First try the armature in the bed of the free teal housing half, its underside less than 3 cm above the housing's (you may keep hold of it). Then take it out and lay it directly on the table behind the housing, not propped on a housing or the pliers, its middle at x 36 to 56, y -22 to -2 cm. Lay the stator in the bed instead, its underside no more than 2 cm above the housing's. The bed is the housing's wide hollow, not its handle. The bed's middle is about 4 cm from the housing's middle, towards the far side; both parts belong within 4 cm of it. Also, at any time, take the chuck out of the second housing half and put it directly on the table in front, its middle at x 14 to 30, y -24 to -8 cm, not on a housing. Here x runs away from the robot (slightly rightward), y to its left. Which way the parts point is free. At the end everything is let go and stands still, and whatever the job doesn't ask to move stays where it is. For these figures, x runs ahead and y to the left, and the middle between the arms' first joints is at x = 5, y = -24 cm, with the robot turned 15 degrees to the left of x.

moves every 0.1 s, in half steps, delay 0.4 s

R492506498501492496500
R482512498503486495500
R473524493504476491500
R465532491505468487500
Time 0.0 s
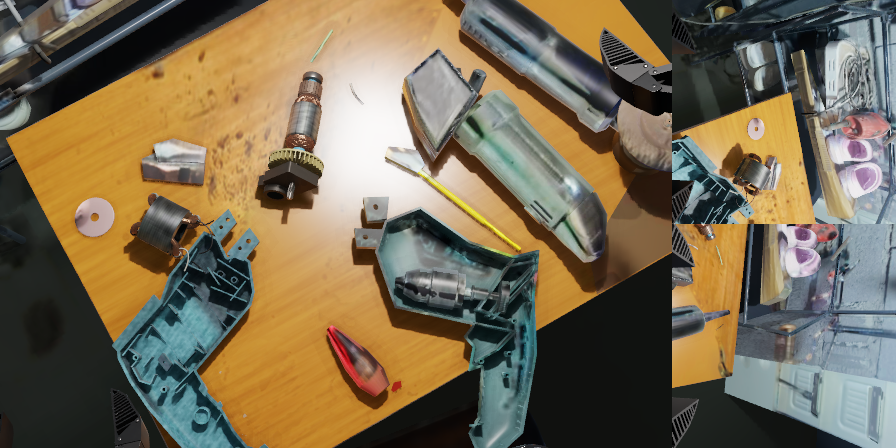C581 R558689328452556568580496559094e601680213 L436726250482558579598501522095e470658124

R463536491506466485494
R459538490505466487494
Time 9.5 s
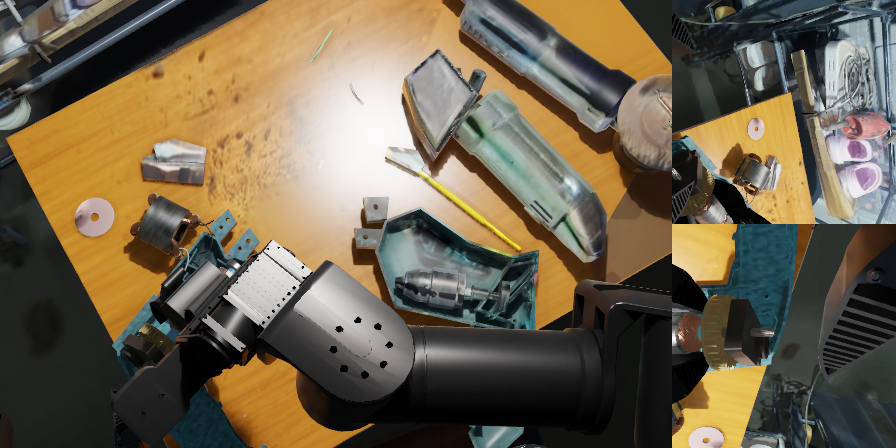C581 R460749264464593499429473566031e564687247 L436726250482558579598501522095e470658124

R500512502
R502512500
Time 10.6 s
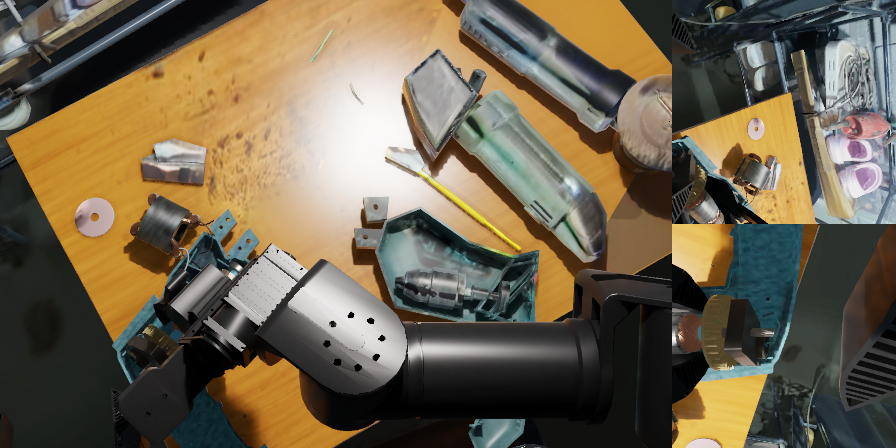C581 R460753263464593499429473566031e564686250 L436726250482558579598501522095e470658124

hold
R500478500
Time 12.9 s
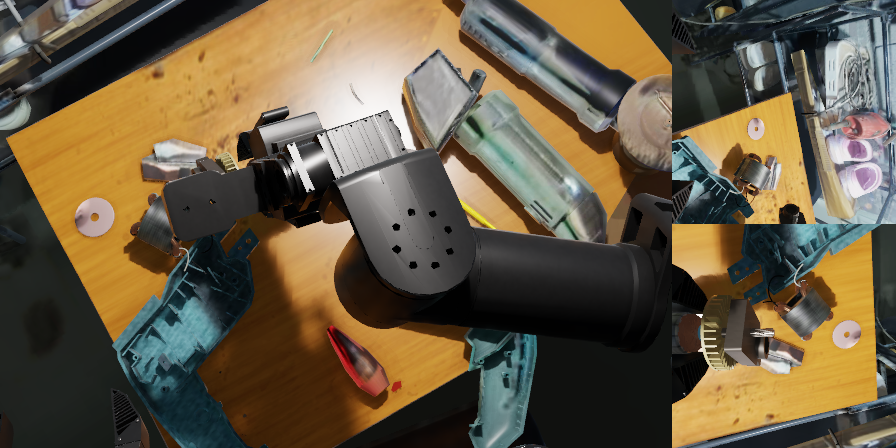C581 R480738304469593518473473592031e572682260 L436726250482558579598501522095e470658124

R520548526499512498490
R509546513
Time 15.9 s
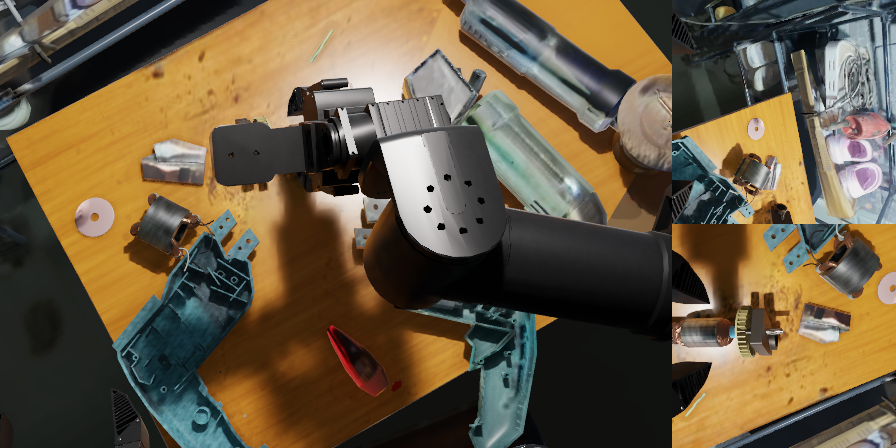C581 R486739308470593522492475596048e574682259 L436726250482558579598501522095e470658124

R463506474492518508505
R463504474491518510507
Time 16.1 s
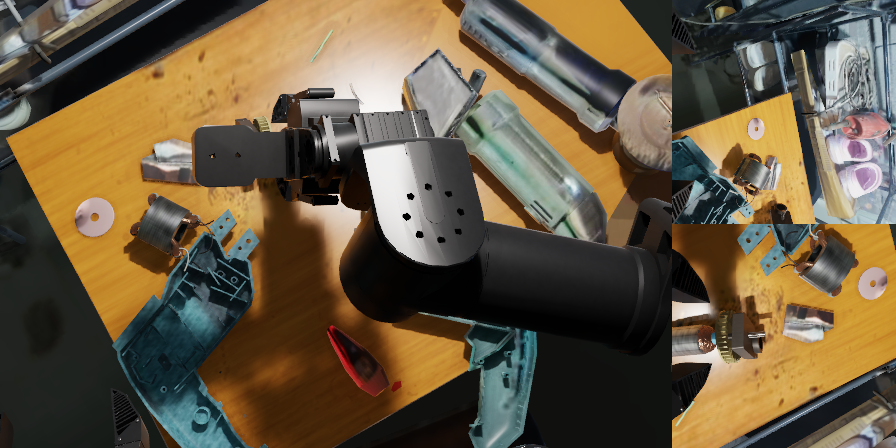C581 R480740305467592522502478597053e568684255 L436726250482558579598501522095e470658124

R451504473490526514505
R462504472491516510500
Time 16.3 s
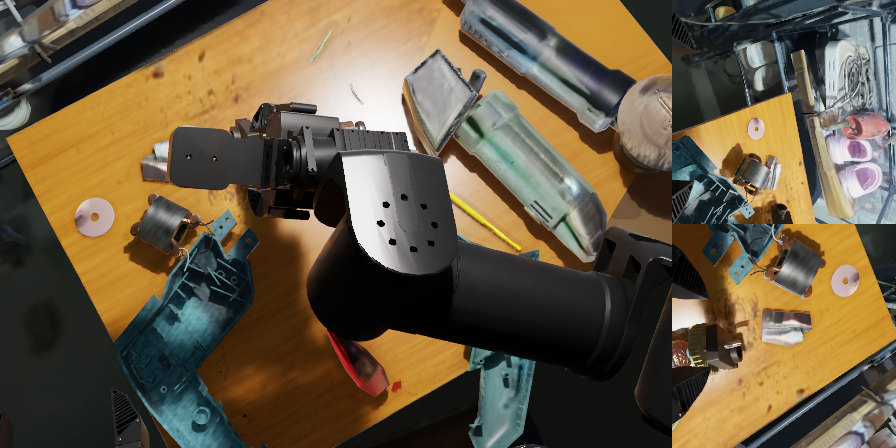C581 R476740302464591522510481598058e563685252 L436726250482558579598501522095e470658124

R472504481492516506507
R466506481492520508506
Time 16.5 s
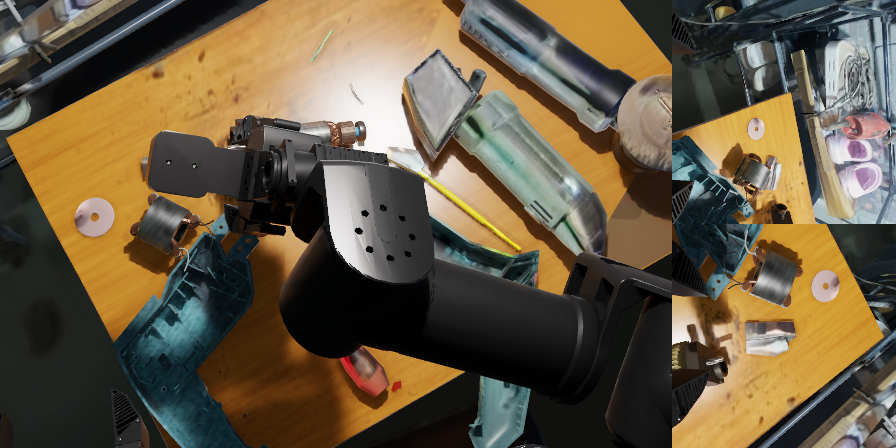C581 R473740301463590522517483597060e558686247 L436726250482558579598501522095e470658124

R461494484495518511505
R478492497499512506500
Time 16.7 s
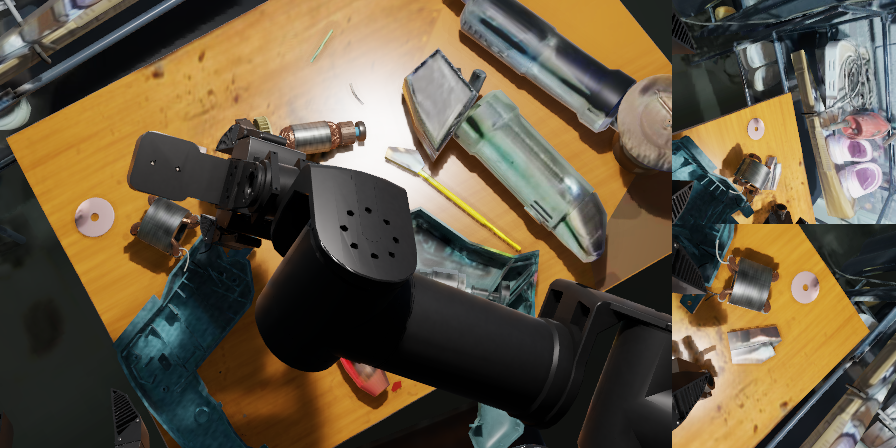C581 R467740297460589521523487596063e555686244 L436726250482558579598501522095e470658124

R486496499497508503500
R481498495497510505500
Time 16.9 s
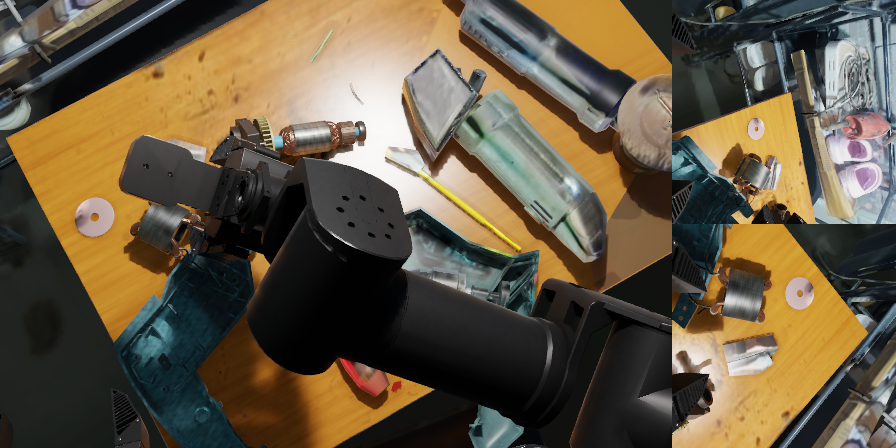C581 R463742293459589521532492594068e554686246 L436726250482558579598501522095e470658124

R483500494497510505500
R486500497497508503500
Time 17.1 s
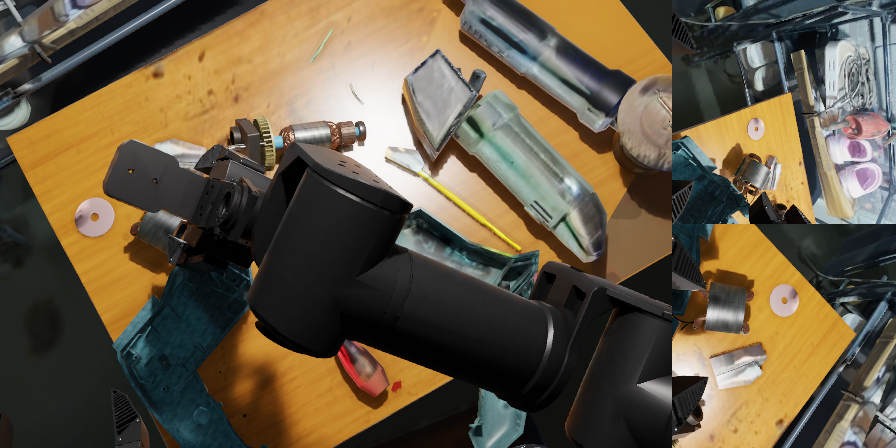C581 R461741293458588522535494593069e553685248 L436726250482558579598501522095e470658124

R488500497499506504500
R491500502
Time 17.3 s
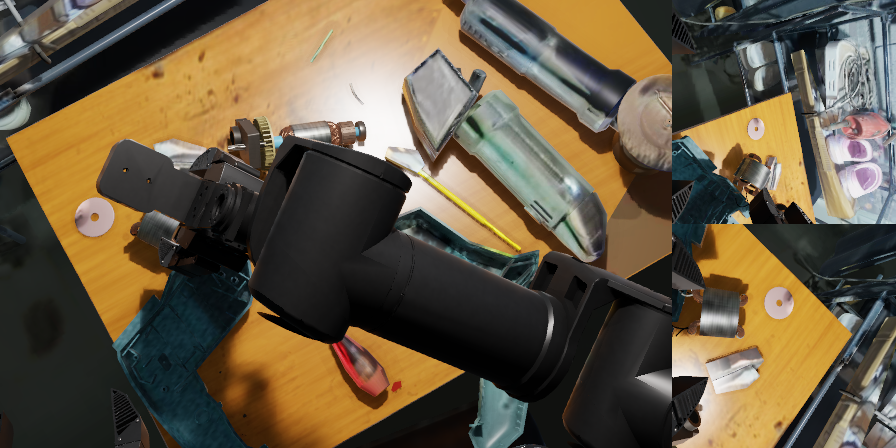C581 R459741291457588522539496592069e553685249 L436726250482558579598501522095e470658124

R493502496498504501505
R491502496498506501505
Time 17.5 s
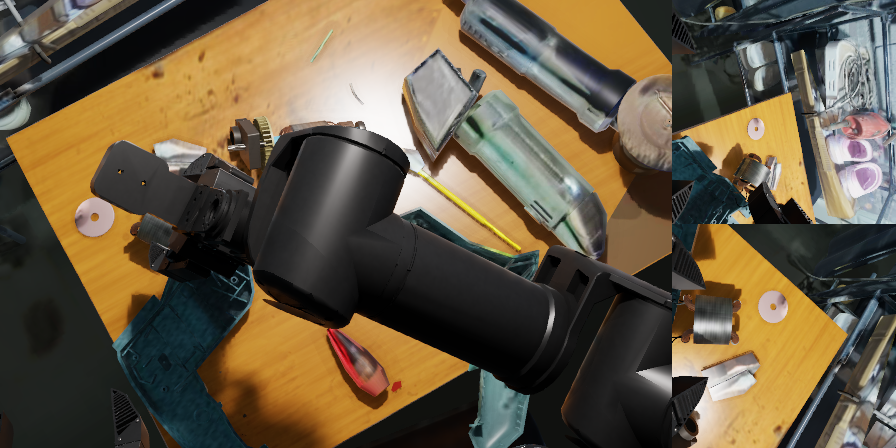C581 R457741291457587522540497591069e553685249 L436726250482558579598501522095e470658124

R490500499500506502500
R492500498500504502500
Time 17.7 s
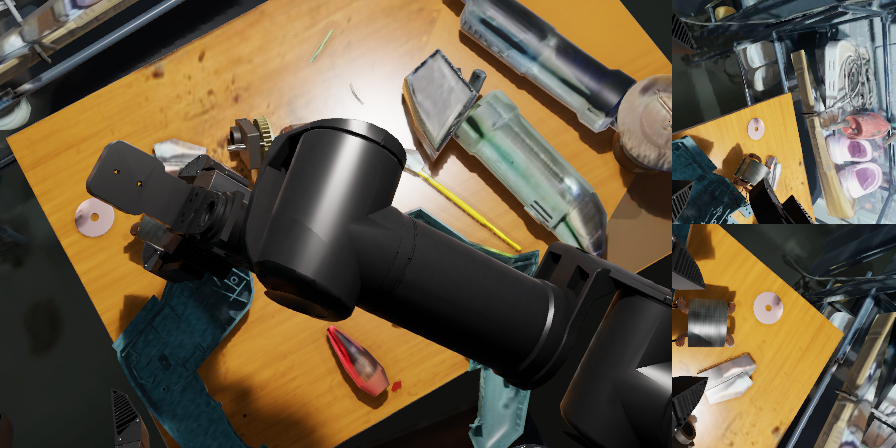C581 R456741291456587522542498591069e553685250 L436726250482558579598501522095e470658124

hold
hold
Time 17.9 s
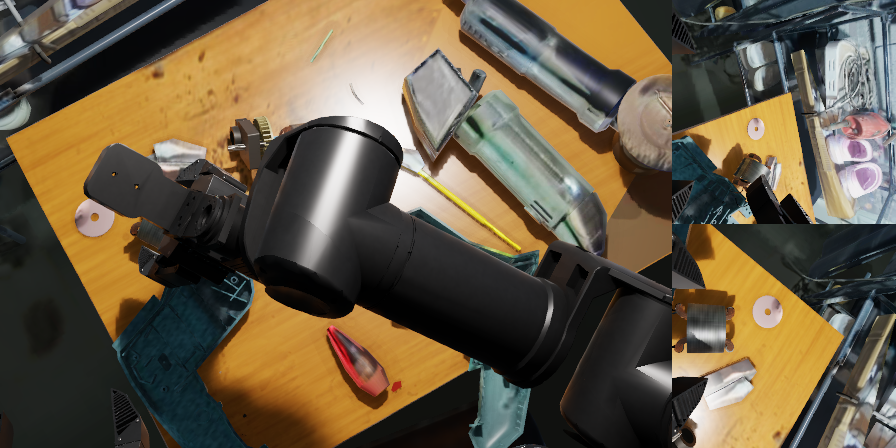C581 R455742290456587522543499590072e552684250 L436726250482558579598501522095e470658124

hold
hold
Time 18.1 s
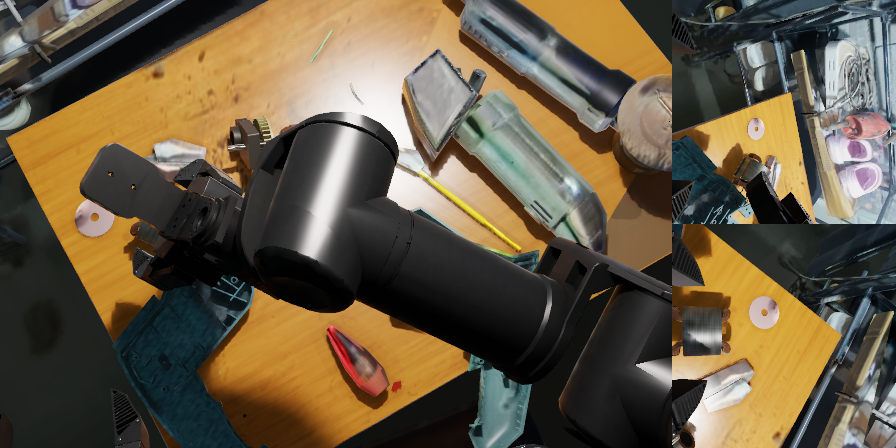C581 R455742290456587523545500589073e552684251 L436726250482558579598501522095e470658124

R495520503
R491540504
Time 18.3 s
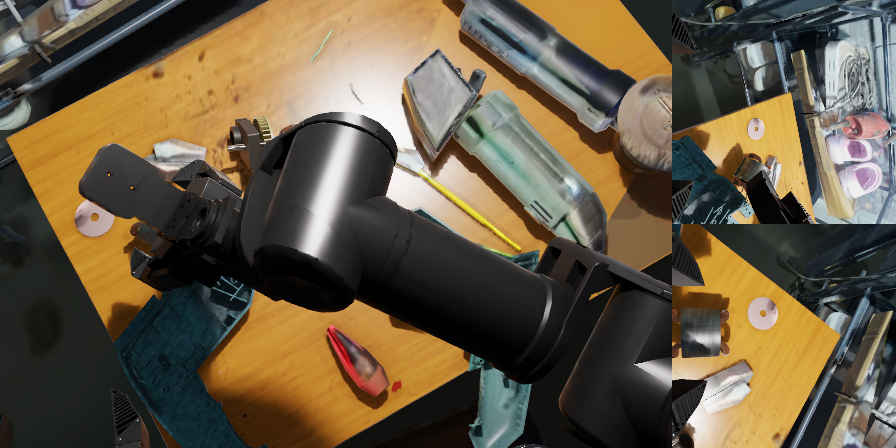C581 R454742289455587523545500589073e552684251 L436726250482558579598501522095e470658124

R491548502
R493544504e503490528
R493532502e504490532
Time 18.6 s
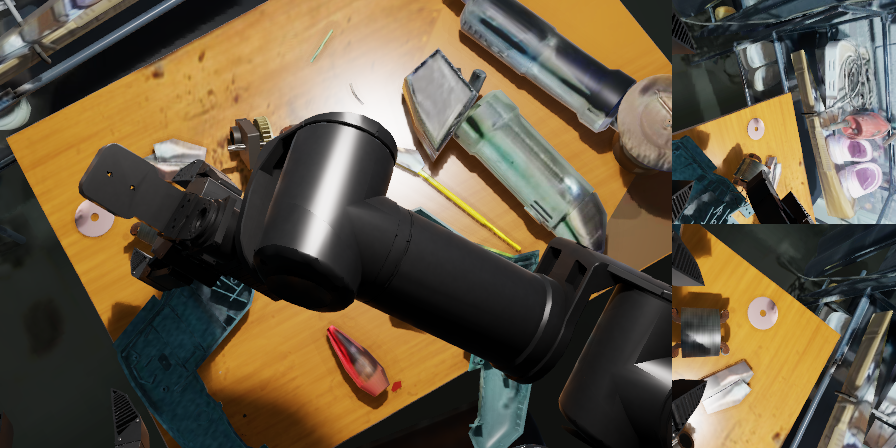C581 R454743290455586523545500589073e552684251 L436726250482558579598501522095e470658124

R501526511
R500514502500500500460
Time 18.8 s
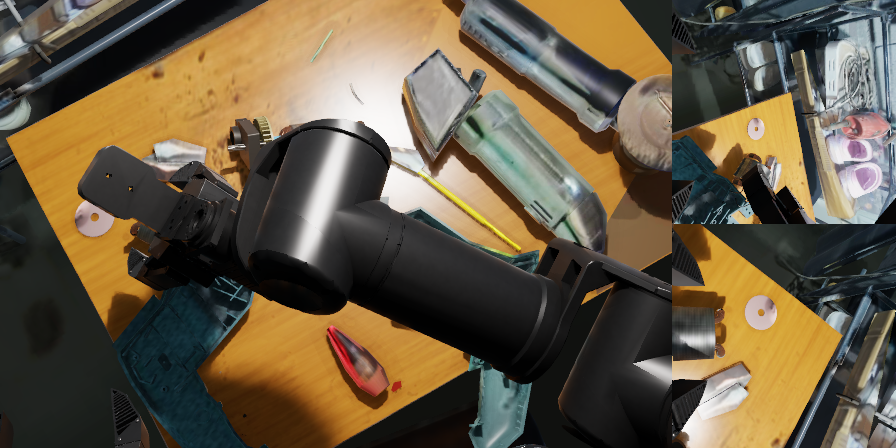C581 R453748290455586523545500589073e552684252 L436726250482558579598501522095e470658124

R500506500500500500460
R500502500500500500460
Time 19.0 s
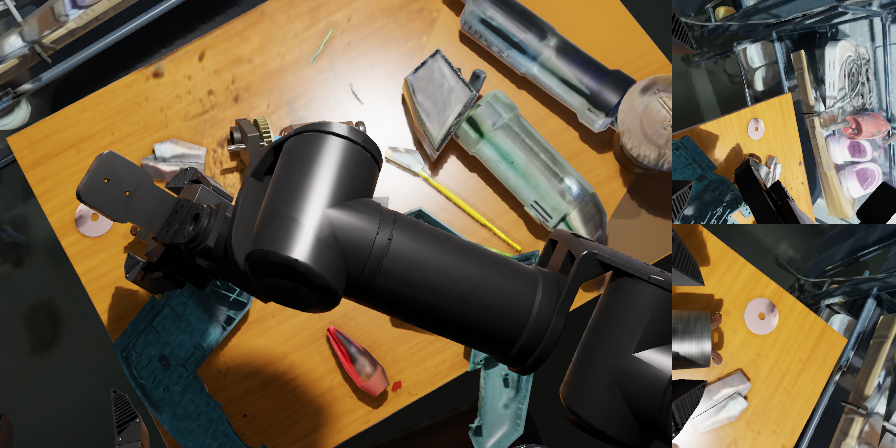C581 R452751291455586523545500589073e552683254 L436726250482558579598501522095e470658124

R500502498500500500460
R500502498500500500460
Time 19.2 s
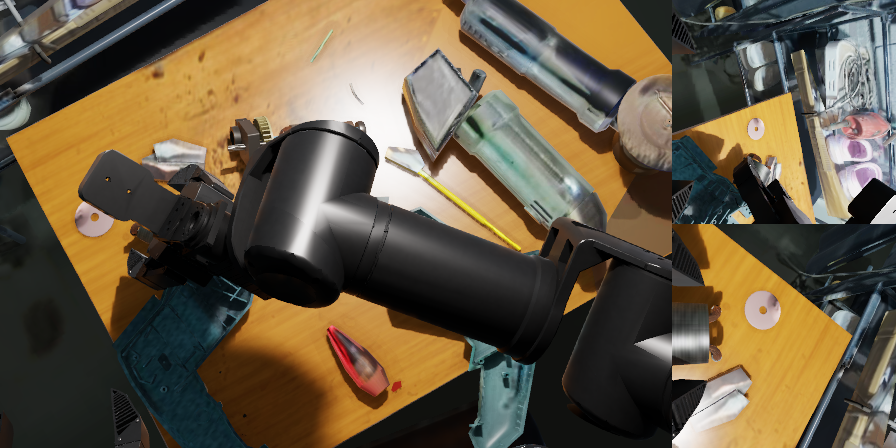C581 R451753291455586523545500589066e552683255 L436726250482558579598501522095e470658124

R500502498500500500460
R502484499
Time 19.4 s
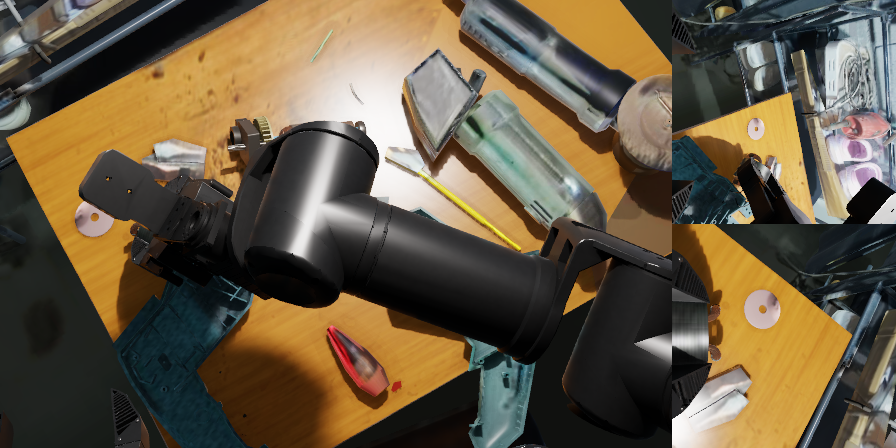C581 R451753291455586523545500589049e552683255 L436726250482558579598501522095e470658124

R502468499
R495448503e503492521
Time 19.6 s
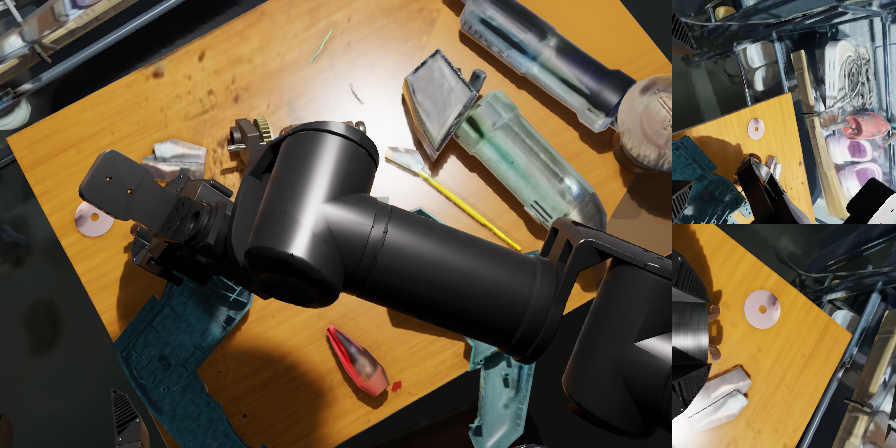C581 R451753291455586523545500589049e552683255 L436726250482558579598501522095e470658124

R490436506e499488527
R493446511
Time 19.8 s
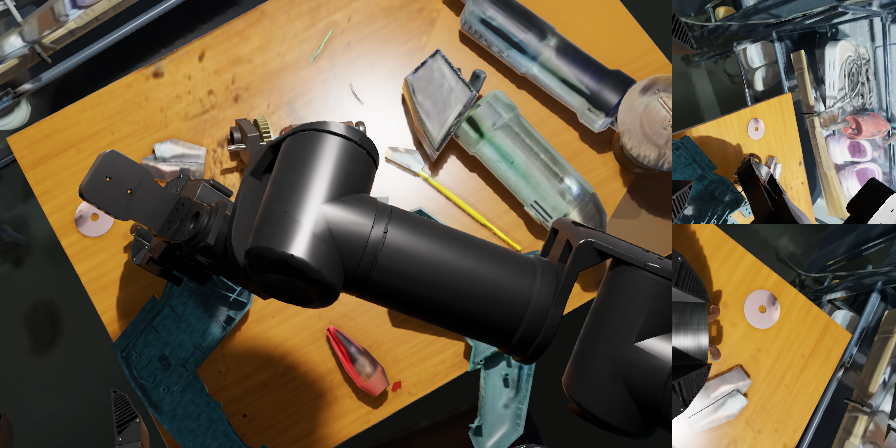C581 R452752290456587523545499589049e552683255 L436726250482558579598501522095e470658124

R494458509
R493476504
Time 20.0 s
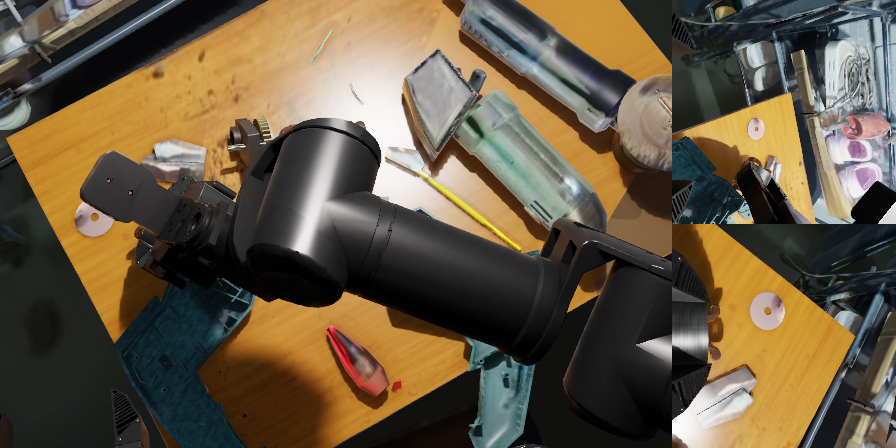C581 R453747290456587522545500589049e553682257 L436726250482558579598501522095e470658124

R491484502e499494512
R493490502e501494513
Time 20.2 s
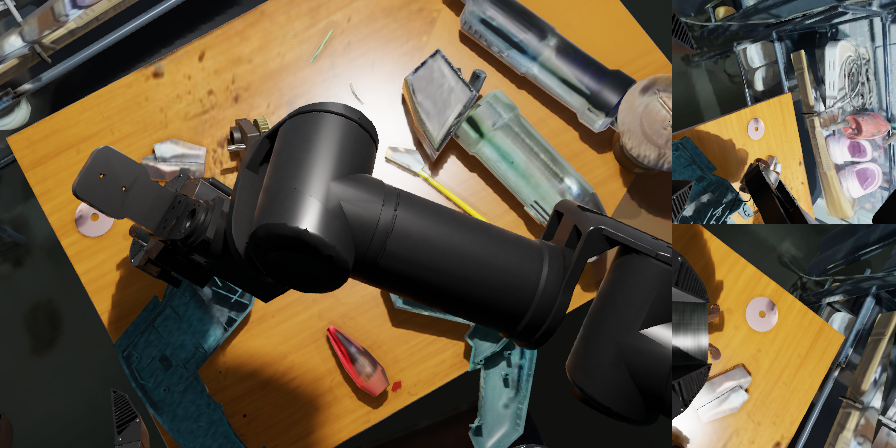C581 R452743290456587523545500589049e553682258 L436726250482558579598501522095e470658124

R496492507
R497492505
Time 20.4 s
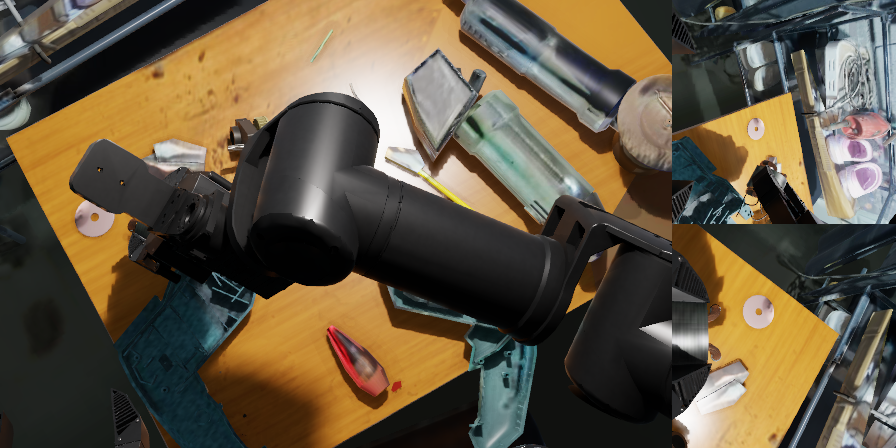C581 R452741290456587523545500589049e553681259 L436726250482558579598501522095e470658124

R495494505
R495494503
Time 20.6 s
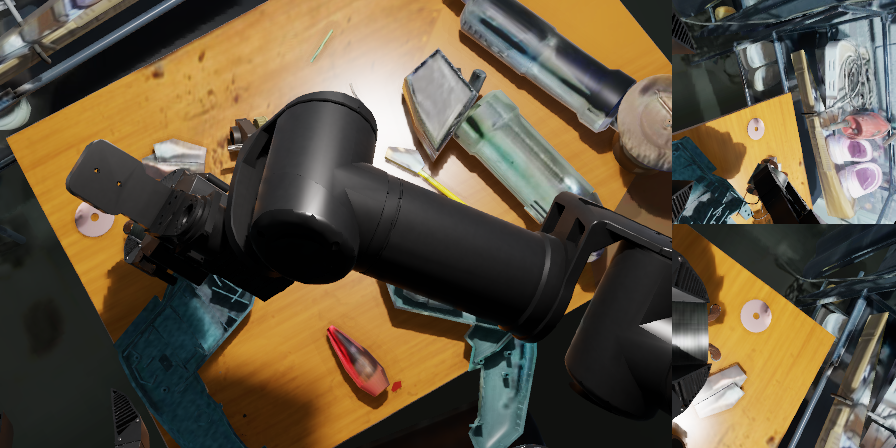C581 R452741290456587522545500589049e553681259 L436726250482558579598501522095e470658124

R498496501
hold
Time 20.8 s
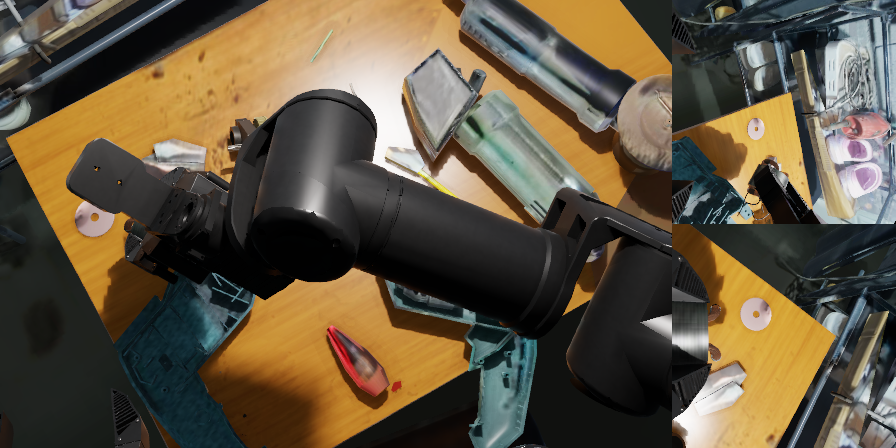C581 R452741291456587523545499589049e553681259 L436726250482558579598501522095e470658124

hold
hold
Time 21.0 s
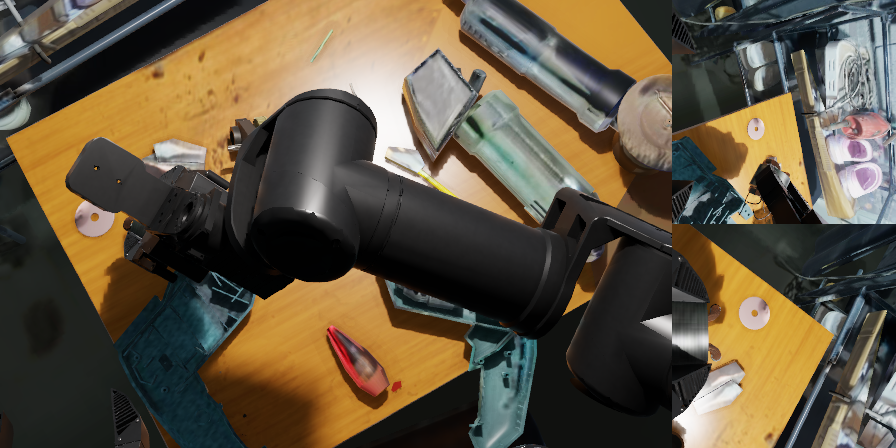C581 R452741291456587523545499589049e553681259 L436726250482558579598501522095e470658124

hold
R501500494500492500490
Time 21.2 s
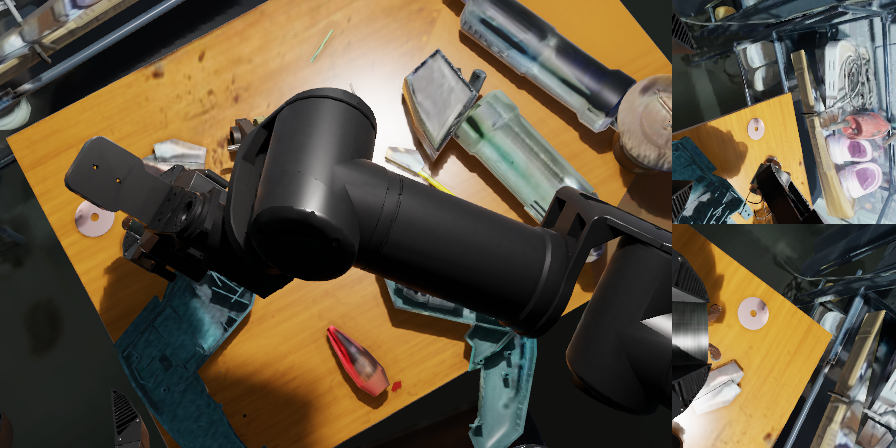C581 R452740291455586523545500589049e553681260 L436726250482558579598501522095e470658124

R503498488500484500490
R504498483500476498490
R504498476500468498490e524468562
R505498472500464500490e528460571
R510498478504462499490
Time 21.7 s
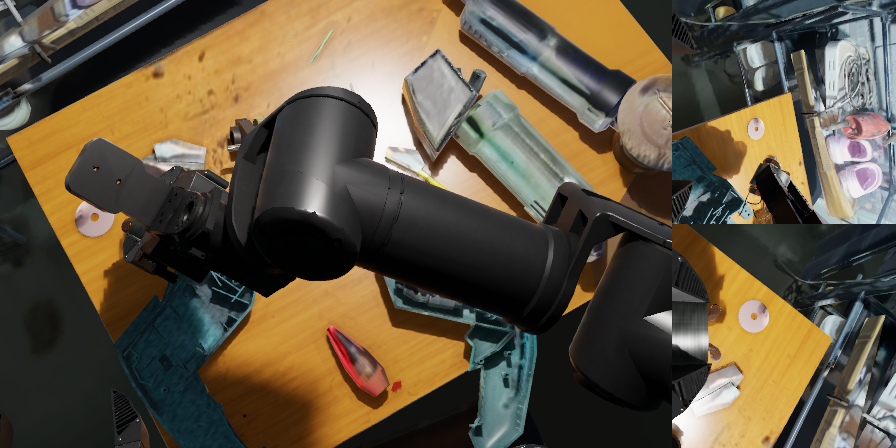C581 R452740289454586519538500592049e555680263 L436726250482558579598501522095e470658124

R509500473502462499490
R507498471502462499490
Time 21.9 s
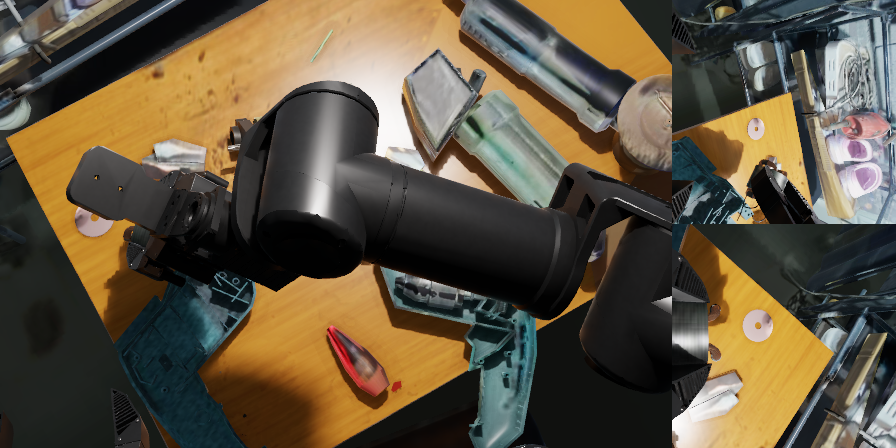C581 R452740286452587514530501595049e557677267 L436726250482558579598501522095e470658124

R508498475502462499490
R509498473502462500490
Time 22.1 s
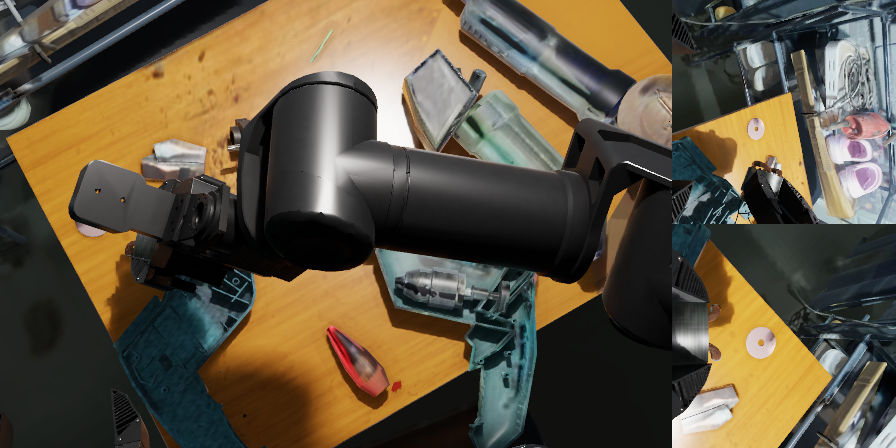C581 R453740284450586508517500599049e559673273 L436726250482558579598501522095e470658124

R508500475502462500490
R511500474502462499490
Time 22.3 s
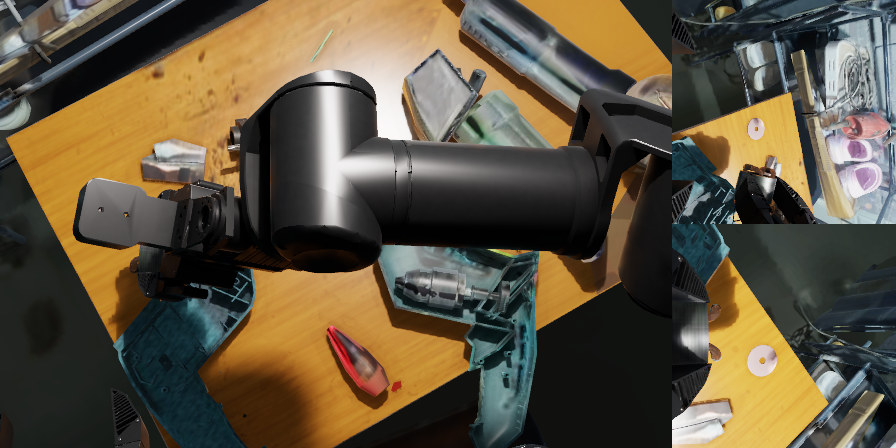C581 R453740280450587501503500600049e560670278 L436726250482558579598501522095e470658124

R510500476502462499490
R509500473502462499490
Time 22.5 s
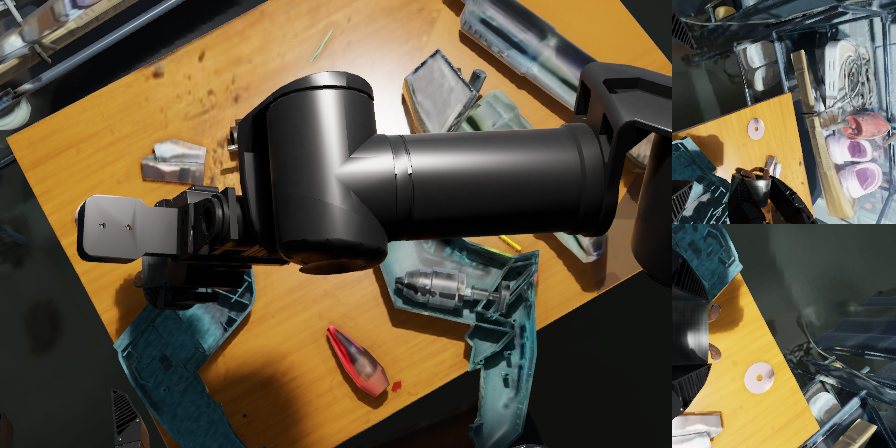C581 R454739277450586494489500599049e561666282 L436726250482558579598501522095e470658124

R510500476502464499490
R510500476500464500490
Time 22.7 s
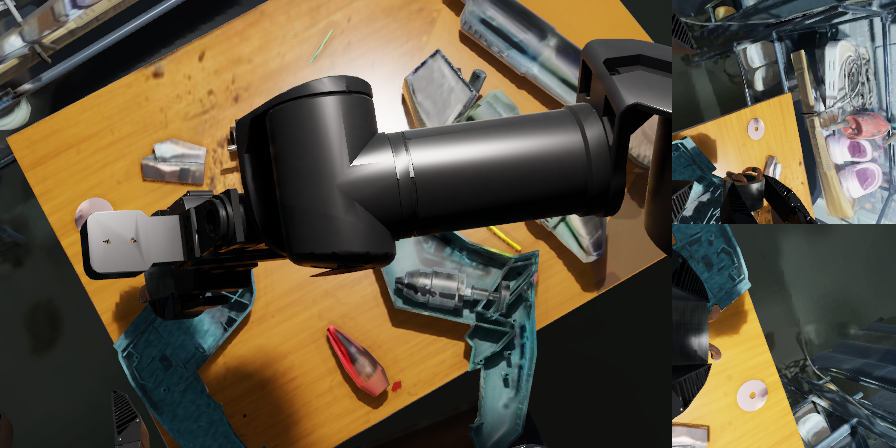C581 R455739273452586486472500596049e561661286 L436726250482558579598501522095e470658124

R510502476500462500490
R510504478502464499490
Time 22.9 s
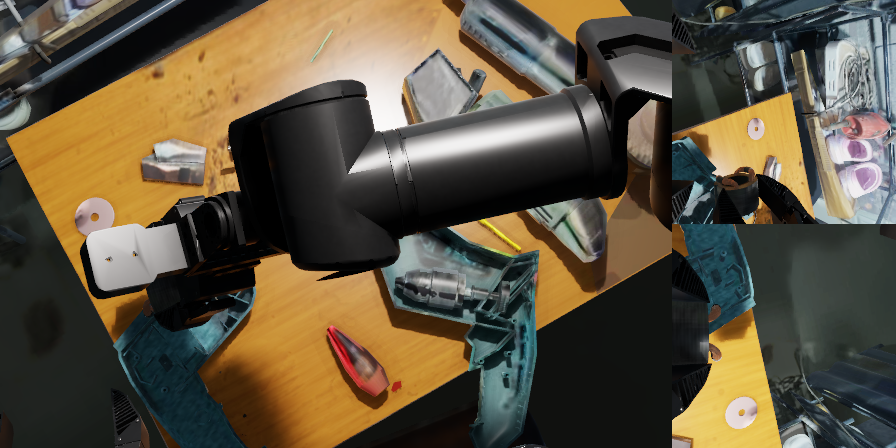C581 R455739271453586481462500592049e560659288 L436726250482558579598501522095e470658124

R507522481502470499490
R506540483502474499490
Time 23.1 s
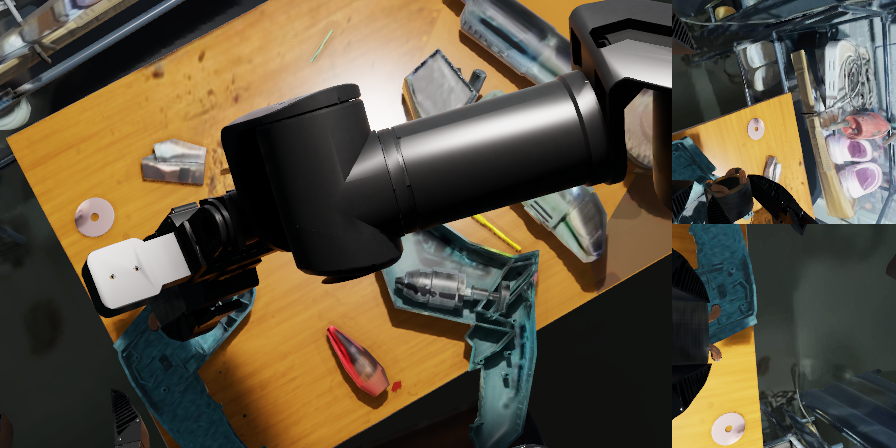C581 R456738267456586474450500586049e559655290 L436726250482558579598501522095e470658124

R508556494500486498490e490526481
R504556499e494534476
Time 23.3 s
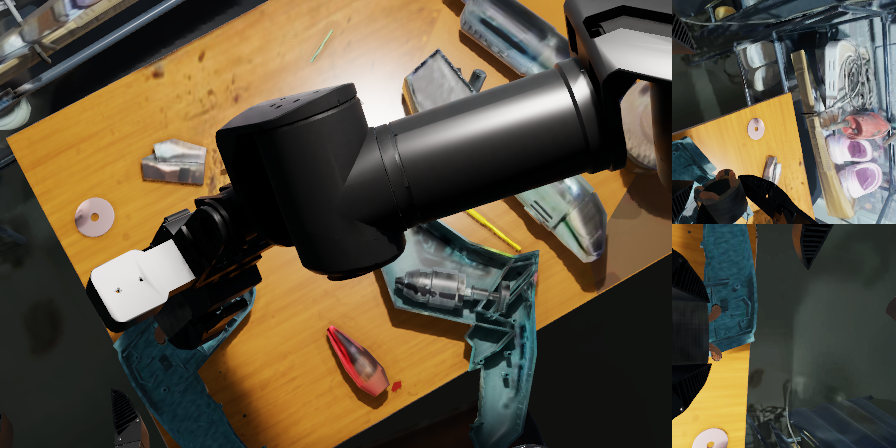C581 R457739265460586469438500579049e558653292 L436726250482558579598501522095e470658124

R504544499
R502528499
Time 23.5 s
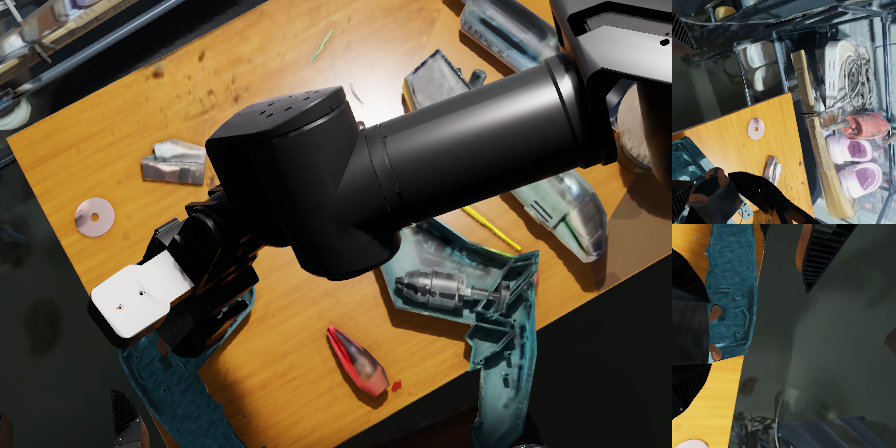C581 R457743262463586465430499571049e556654291 L436726250482558579598501522095e470658124

R500512500500500498516
R500506500500500498516
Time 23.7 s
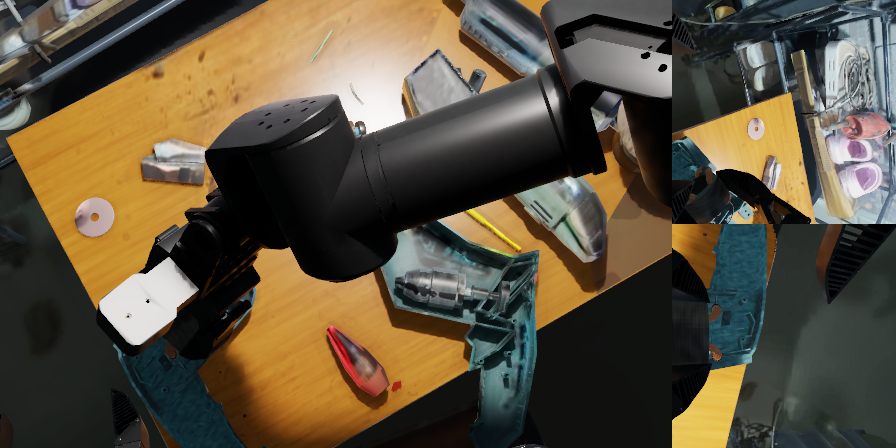C581 R457748263464586465429499571049e555655290 L436726250482558579598501522095e470658124

R500502500500500500514
R503504503500502498507
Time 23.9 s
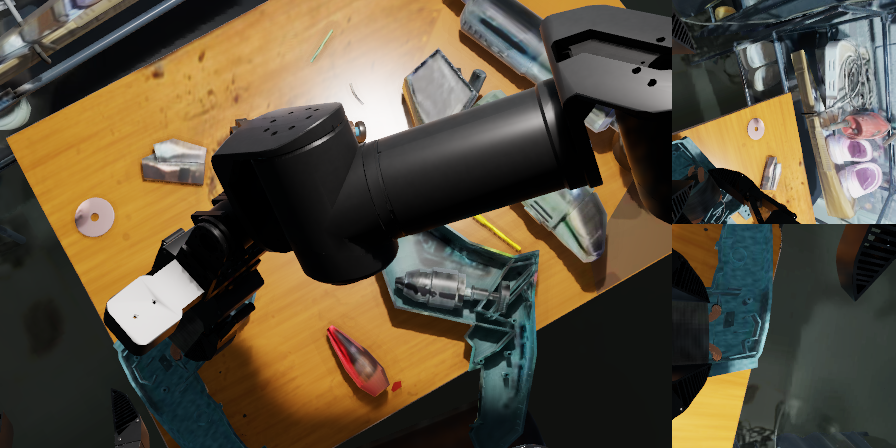C581 R458750262464586465430499571049e555657289 L436726250482558579598501522095e470658124

R505506503
R503504503
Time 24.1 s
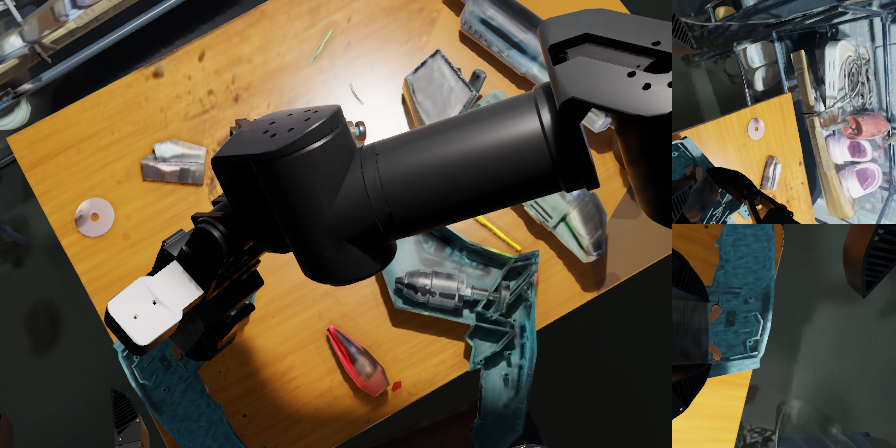C581 R457751262464586465429499571057e554657288 L436726250482558579598501522095e470658124

R504504501
R502504500
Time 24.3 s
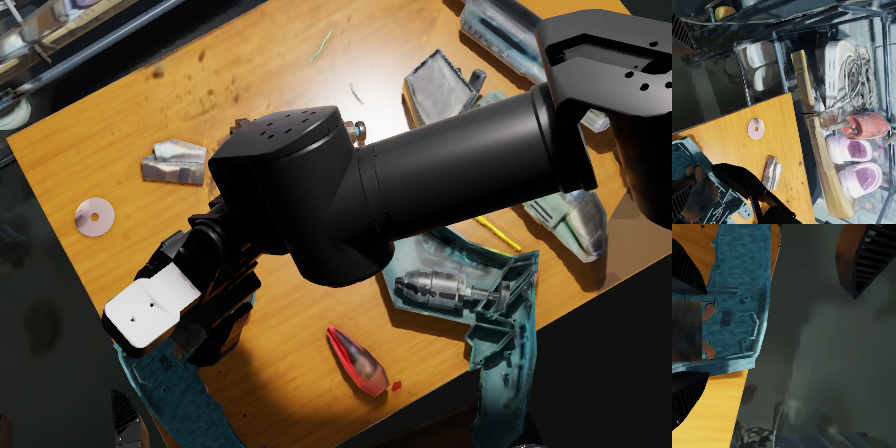C581 R457750262464586465429499571063e554657288 L436726250482558579598501522095e470658124

R505488503
R508472508
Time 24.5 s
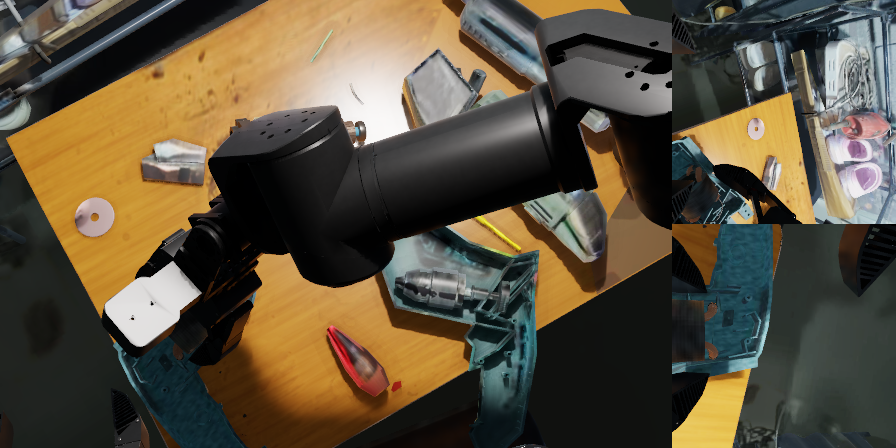C581 R457751262464587465430500571064e554657288 L436726250482558579598501522095e470658124

R507454512
R509448513
R506458508e520490509
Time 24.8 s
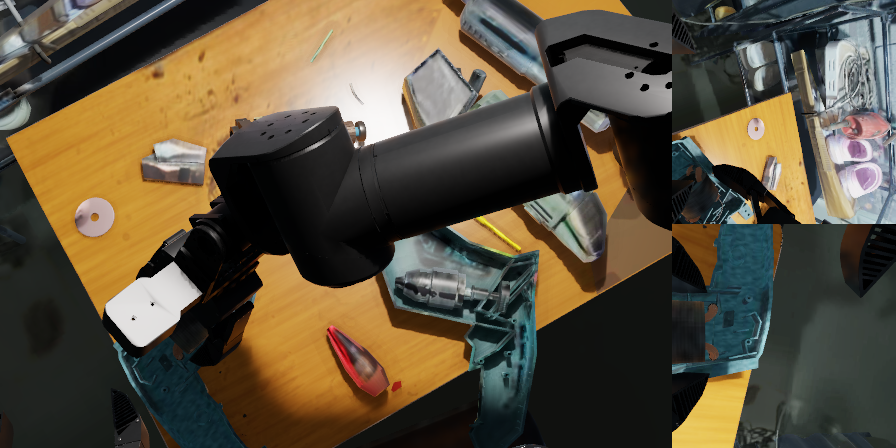C581 R458750262465587465430500571064e555657289 L436726250482558579598501522095e470658124

R505470505e516498504
R502486499
